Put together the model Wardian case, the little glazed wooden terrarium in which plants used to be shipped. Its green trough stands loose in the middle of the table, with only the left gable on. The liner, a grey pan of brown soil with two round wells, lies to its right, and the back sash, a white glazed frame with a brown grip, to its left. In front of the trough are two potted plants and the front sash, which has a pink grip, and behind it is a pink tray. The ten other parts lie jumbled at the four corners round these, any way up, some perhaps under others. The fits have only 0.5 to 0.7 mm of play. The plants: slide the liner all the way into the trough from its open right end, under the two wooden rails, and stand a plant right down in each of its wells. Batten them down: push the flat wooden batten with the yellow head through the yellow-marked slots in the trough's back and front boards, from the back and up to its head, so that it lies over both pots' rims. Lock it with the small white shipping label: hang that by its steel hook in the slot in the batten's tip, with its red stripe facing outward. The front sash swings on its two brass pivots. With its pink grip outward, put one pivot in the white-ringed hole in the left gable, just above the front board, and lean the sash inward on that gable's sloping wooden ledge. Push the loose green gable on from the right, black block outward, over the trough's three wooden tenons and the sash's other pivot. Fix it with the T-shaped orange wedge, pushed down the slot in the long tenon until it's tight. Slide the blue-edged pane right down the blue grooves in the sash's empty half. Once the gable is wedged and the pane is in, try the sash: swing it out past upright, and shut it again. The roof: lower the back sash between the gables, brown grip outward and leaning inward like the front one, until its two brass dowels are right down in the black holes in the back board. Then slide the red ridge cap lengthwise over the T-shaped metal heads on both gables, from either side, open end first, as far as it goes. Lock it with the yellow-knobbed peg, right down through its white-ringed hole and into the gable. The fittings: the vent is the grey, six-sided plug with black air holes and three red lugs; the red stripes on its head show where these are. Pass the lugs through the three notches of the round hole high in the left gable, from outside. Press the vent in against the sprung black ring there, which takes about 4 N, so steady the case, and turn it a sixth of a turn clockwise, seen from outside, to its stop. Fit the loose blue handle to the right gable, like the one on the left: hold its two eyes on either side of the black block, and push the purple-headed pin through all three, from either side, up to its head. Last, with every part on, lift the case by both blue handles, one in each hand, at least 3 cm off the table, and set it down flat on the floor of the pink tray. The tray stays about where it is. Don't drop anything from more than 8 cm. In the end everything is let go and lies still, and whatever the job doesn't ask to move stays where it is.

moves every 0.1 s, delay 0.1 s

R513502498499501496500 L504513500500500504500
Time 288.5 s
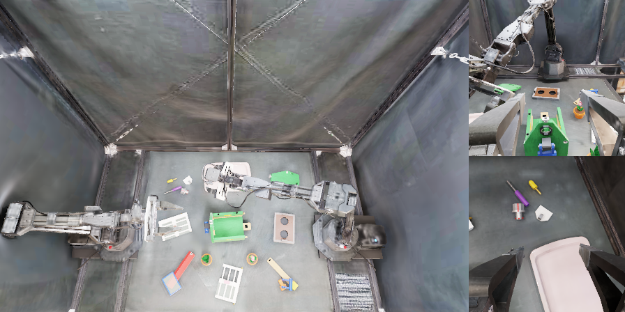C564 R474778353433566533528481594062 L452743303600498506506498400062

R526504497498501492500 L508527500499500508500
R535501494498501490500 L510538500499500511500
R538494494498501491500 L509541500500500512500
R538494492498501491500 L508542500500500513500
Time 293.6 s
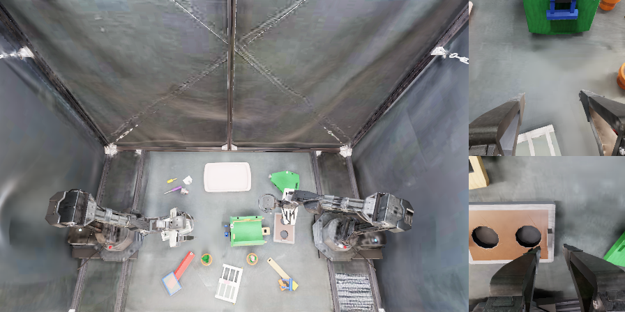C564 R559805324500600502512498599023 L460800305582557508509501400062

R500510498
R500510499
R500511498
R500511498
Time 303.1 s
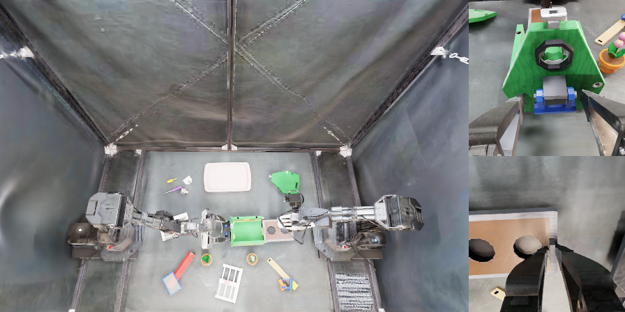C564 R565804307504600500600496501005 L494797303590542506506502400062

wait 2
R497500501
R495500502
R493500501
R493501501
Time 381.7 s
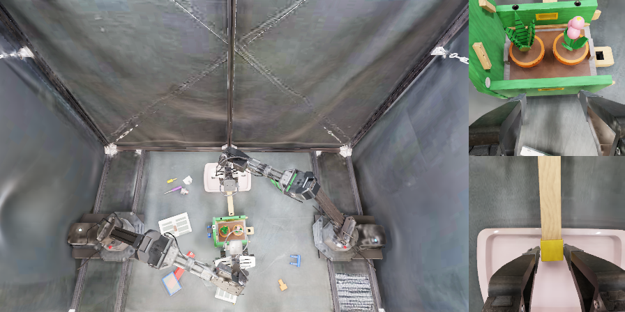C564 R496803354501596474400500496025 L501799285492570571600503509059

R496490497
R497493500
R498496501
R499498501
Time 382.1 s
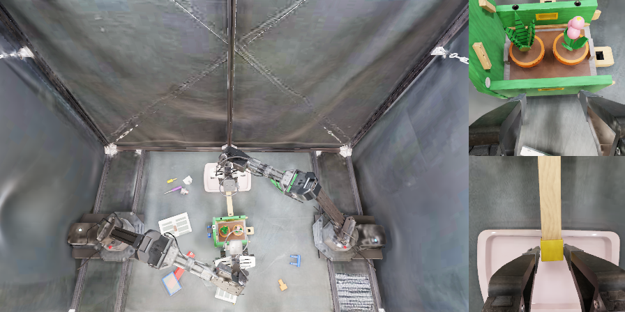C564 R495800353500596474400498495025 L501799285492570571600503509059

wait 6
R500500499501501500490
R501499499502501500490
R501500497503501500490
R502502495503501499490
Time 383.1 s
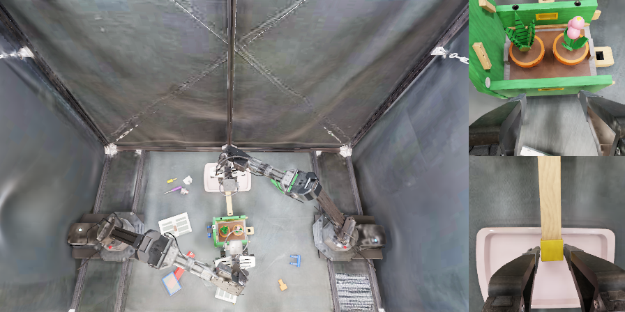C564 R494799353498597475400497495025 L501799285492570571600503509059

R502503496
R502503497
R503504499
R503503499
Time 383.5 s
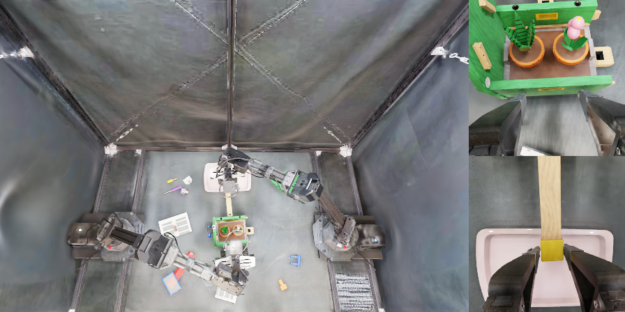C564 R494799353498597477400496495025 L501799285492570571600503509059

R503503499
R502503499
hold
hold
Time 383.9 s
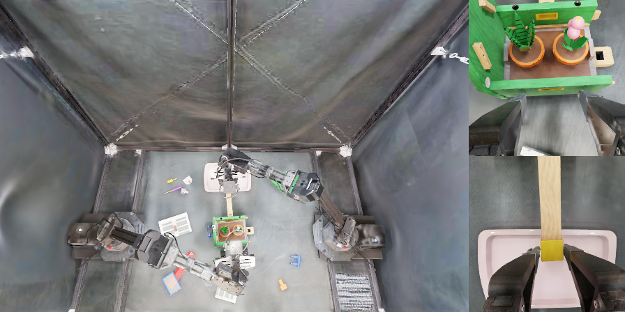C564 R495799353498597477400497496025 L501799285492570571600503509059

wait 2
R500500498500501499490
R500499496
R500499493
R500499492
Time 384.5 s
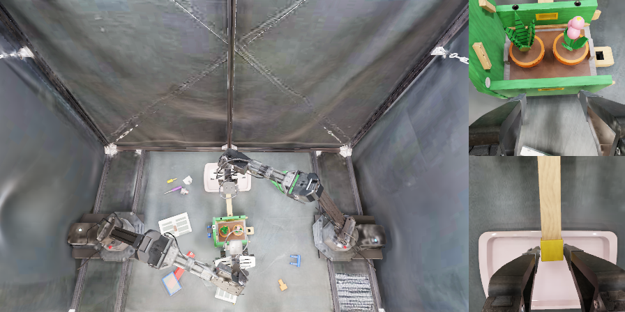C564 R495799351499597477400498497025 L501799285492570571600503509059

R500500495
R499500496
R500501496
R500501497
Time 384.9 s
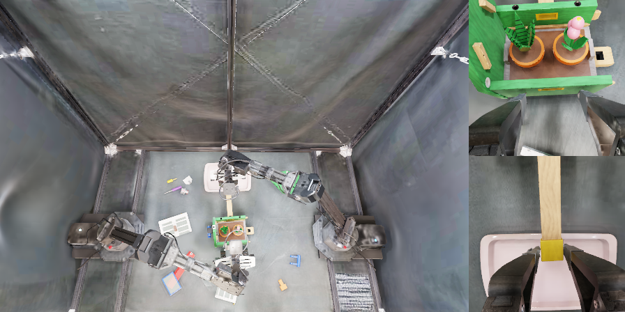C564 R495799351499597478400498497025 L501799285492570571600503509059

R499501497
R499501498
R499501498
R499501498
R499501498
R499501498
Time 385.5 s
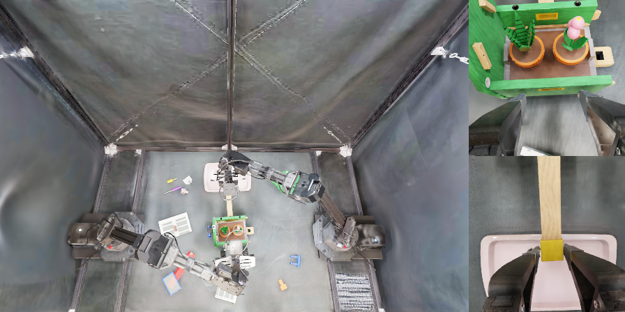C564 R495799350499597478400498497025 L501799285492570571600503509059

hold
R500501502
R501500502
R501501502
R501500496
R502500489
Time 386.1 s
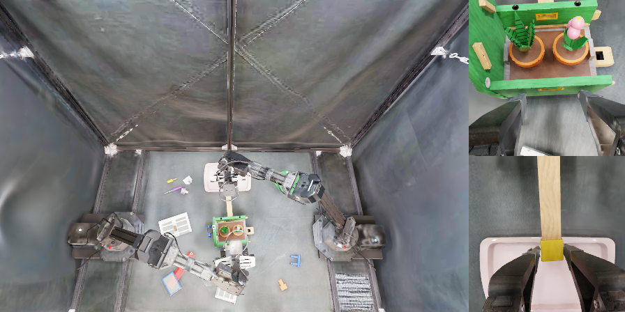C564 R495799349499597477400498496025 L501799285492570571600503509059

R502500481
R501498475
R502498474
R502498474
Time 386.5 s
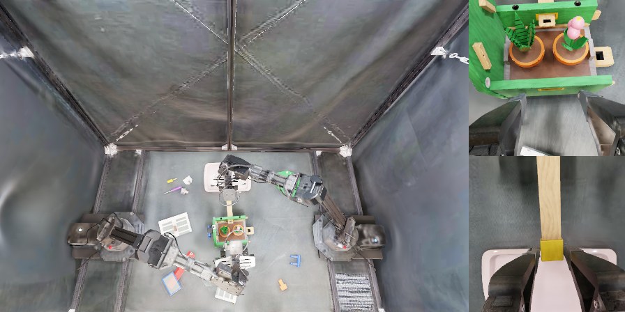C564 R496800344500597477400499497025 L501799285492570571600503509059

R502498476
R502498477
R501497484
R502498485
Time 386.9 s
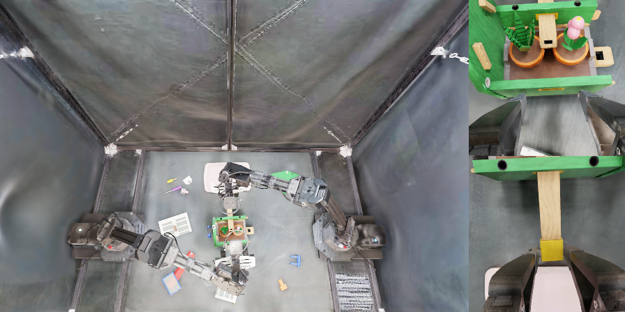C564 R496800336500597477400499497025 L501799285492570571600503509059

R501498486
R501497485
R501498489
R501498490
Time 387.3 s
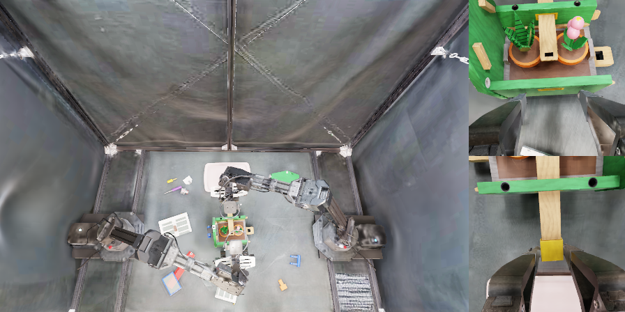C564 R496800332500597477400499497025 L501799285492570571600503509059

R501498490
R501498489
R502498489
R501498490
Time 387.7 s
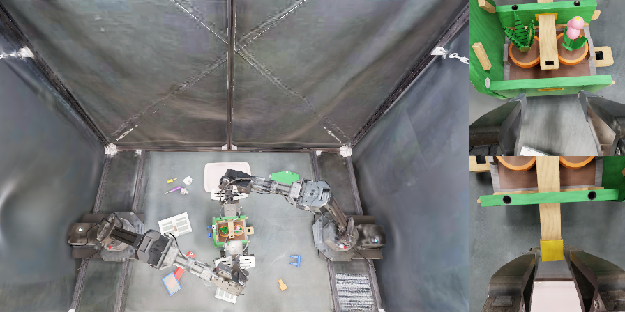C564 R497800329499597477400499497025 L501799285492570571600503509059

R501499493
R500498496
R501498497
R501499497
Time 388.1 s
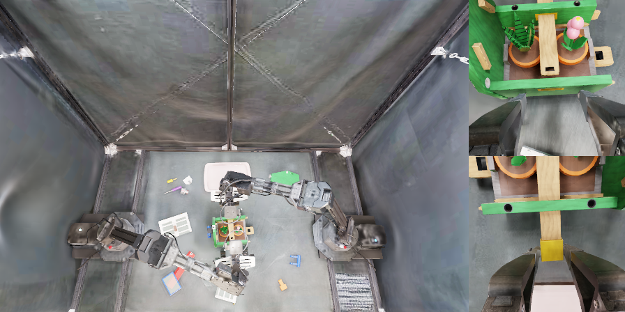C564 R497800328499597477400499497025 L501799285492570571600503509059

R500499497
R500499498
R501499498
hold
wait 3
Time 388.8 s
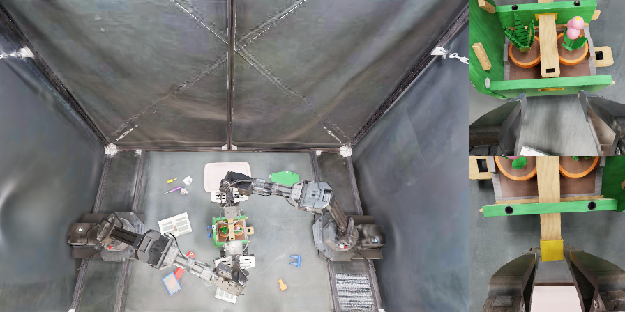C564 R497799327499597477400499497025 L501799285492570571600503509059

R500500498
R500500498501500502490
R500500495
R500500492
R500500493
R500500497
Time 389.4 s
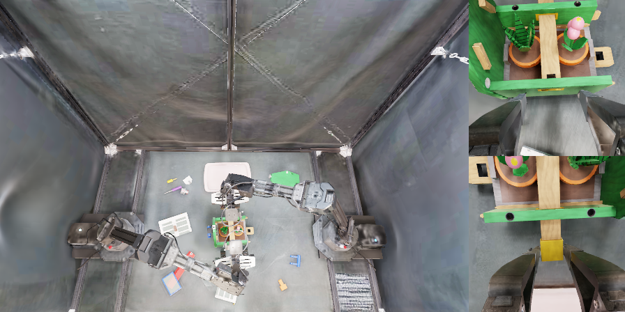C564 R497799325498598478400497497025 L501799285492570571600503509059

hold
hold
R500501498
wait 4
R500501494
R500501490
R500500488
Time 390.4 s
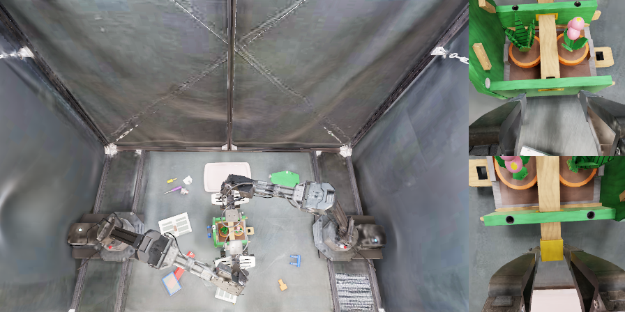C564 R497799324497598478400497497025 L501799285492570571600503509059

R500500489
R501501491
R501500493
R501501494
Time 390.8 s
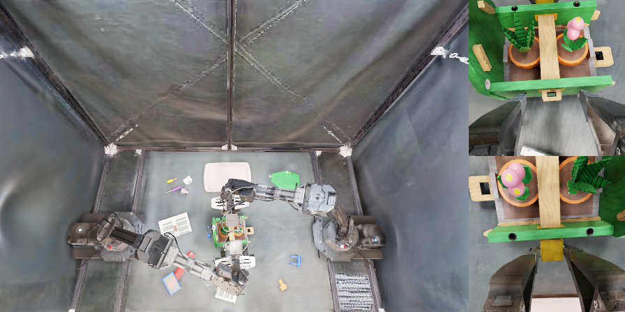C564 R497799320498597478400497496025 L501799285492570571600503509059

R501501496
R501501497
R501501498
R501502497
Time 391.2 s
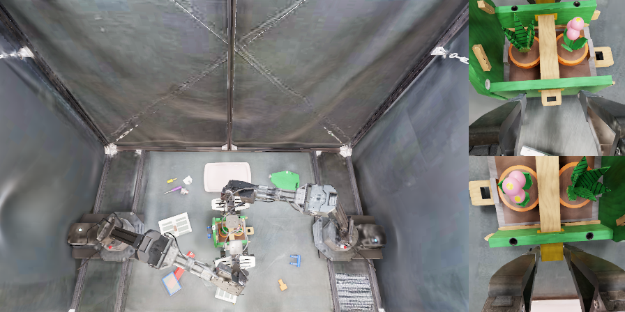C564 R498799319497598478400496497025 L501799285492570571600503509059

R501502497
R501501498
hold
R500501498
R500501498
R500501498
R500501498
hold
R500501498
R500501498
hold
R500500499
R500500501
R500500501500500500514
R499500501500500500512
R499500501500500500509
R500500505
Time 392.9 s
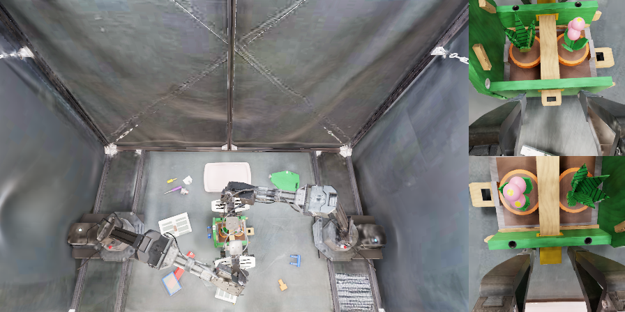C564 R498799318498598478400497496034 L501799285492570571600503509059

R499500505
R499500505
R500492507
R500483509
R504474510500504501500
R508468511500507502500
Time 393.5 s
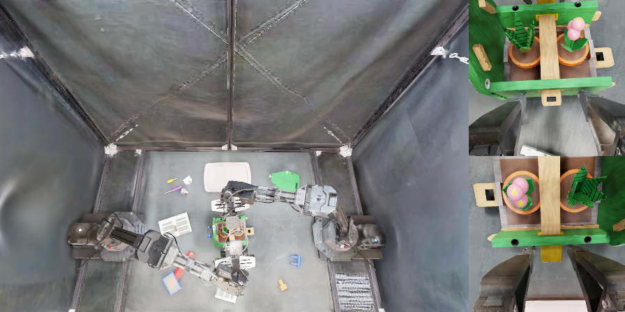C564 R498797318499597478400498496035 L501799285492570571600503509059

R516463510500510502500
R525464509500513502500
R523474511500511501500
R526478509500512501500 L500499494
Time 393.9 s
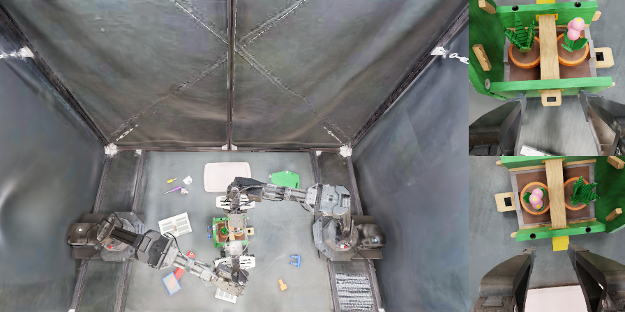C564 R504784317495597477400496506035 L501799285492570571600503509059

R532479507500514501500 L500497487
R534477505500515502500 L501497482
R535480504499516502500 L501492483
R537484503499516501500 L501489485499500502500
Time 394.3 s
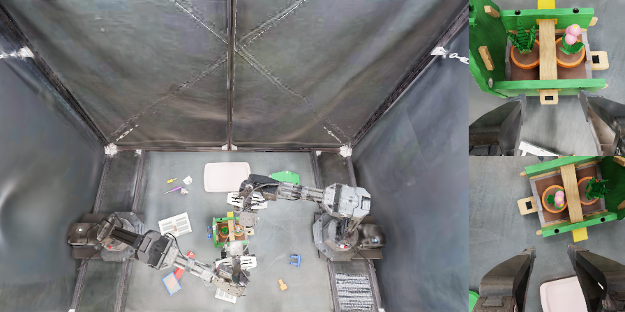C564 R515777315491597476402496520035 L502795283491570571599501511059

R537486502499516501500 L502485488498499502500
R539489500499516501500 L501483501496498502500
R540493499498517501500 L500482513496498503500
R537495499498516501500 L500481520495497502500
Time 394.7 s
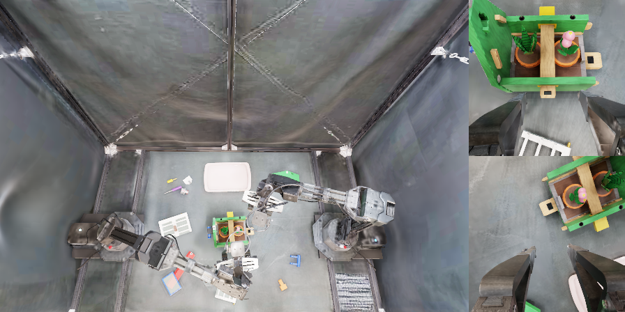C564 R526772313487596476406496534035 L503789282489572569599503513059

R537499498498516500500 L500475527495496500494
R538502496498517500500 L498475528495496500494
R536505496498516500500 L498478526495496500500
R536508496498516500500 L494482527495496501495
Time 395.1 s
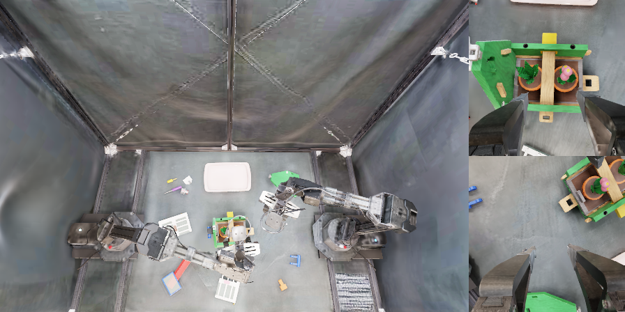C564 R540770310481595476413496550035 L503781293485575565598504518054

R536511495498517499500 L493483530494496500495
R534512495497516499500 L492484530494497500500
R527512497498513499500 L490488532494496500495
R521512499498511499500 L488490533494496500495
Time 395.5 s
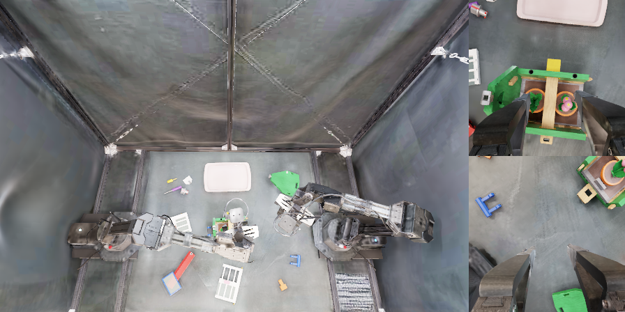C564 R552771306477594476423497563035 L500774305481578559597505524049

R518513499498510499500 L487491534494496500500
R512511502499508499500 L491494523496497500500
R506508504499506498500 L489496522495497500495
R502507506500504498500 L486499524494497500495
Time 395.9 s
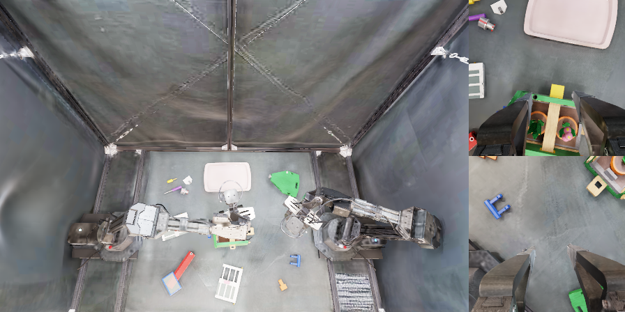C564 R557773304474594477428497569035 L496770317478582553595506530044

R501507506500503498500 L483499530494496499500
R500507506500503498500 L487500524495496500500
R500507507500503498500 L486503523495496499495
R500506506500503498500 L482505523494496499495
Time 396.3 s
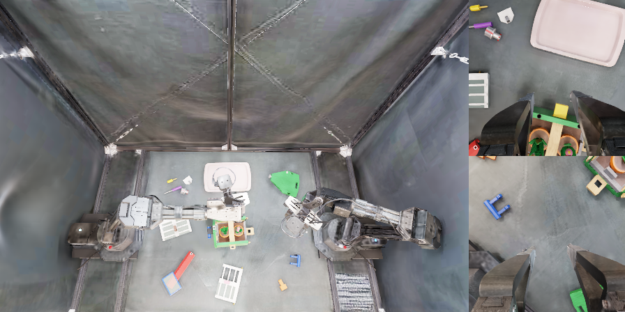C564 R557773304474594477428497570035 L491769327476585547593506536040

R500504504 L479506527494496498500
R500502502 L484505522495496499500
L483509520495496499495
L480513520495496498495
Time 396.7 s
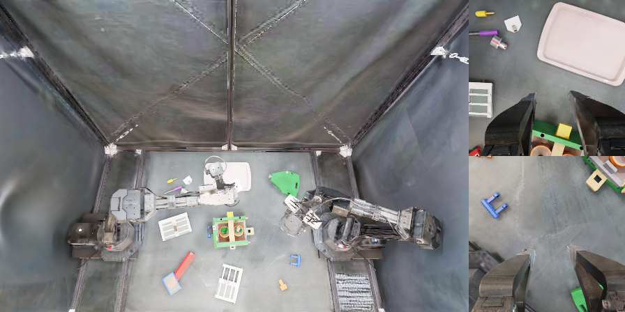C564 R557775305475594478430498571035 L483769338475588540590506542035

L476514524494495497500
L483512519495496499500
L482515517495495499494
L479520515495495498494
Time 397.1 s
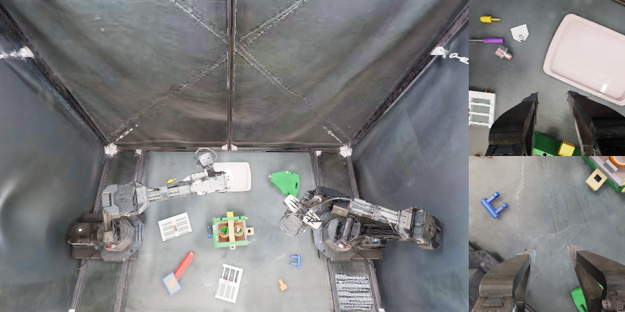C564 R557775305475594478430498571035 L476772346475591534587505548030

L476523517494494496500
L482518514496496497500
L481522511496496498500
L479527509495495498500
